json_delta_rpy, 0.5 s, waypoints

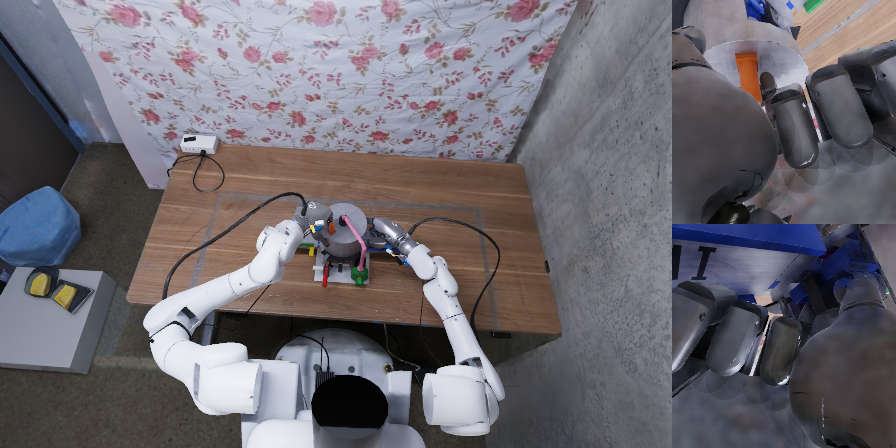R 547 -45 120, 1 69 -72, -100 1 0, 22, tips -57 -147 228, -55 -177 229, -21 -142 134, -1 -145 130, 17 -145 120. L 489 61 222, 0 0 -100, 100 -2 0, 58, tips -84 134 217, -83 205 217, -35 150 115, -15 151 116, 7 157 113. Camera -93 26 1264, 51 0 -86, 5 -100 2

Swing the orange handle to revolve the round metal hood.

{"right": {"position": {"x": -6.4, "y": -61.6, "z": 9.8}, "rotation": {"roll": 0.0, "pitch": -0.3, "yaw": -0.2}, "grip": 0.26, "thumb": {"thumb_x": 0.5, "thumb_y": -0.9, "thumb_z": -0.3}, "middle": {"middle_x": 0.0, "middle_y": 0.0, "middle_z": 0.1}, "ring": {"ring_x": 0.0, "ring_y": -0.1, "ring_z": -0.1}}, "left": {"position": {"x": 0.1, "y": 0.0, "z": 0.0}, "rotation": {"roll": 0.5, "pitch": 0.0, "yaw": 0.4}, "grip": 0.63, "thumb": {"thumb_x": 0.1, "thumb_y": 0.7, "thumb_z": 0.0}, "index": {"index_x": 0.7, "index_y": -1.7, "index_z": 0.1}}}
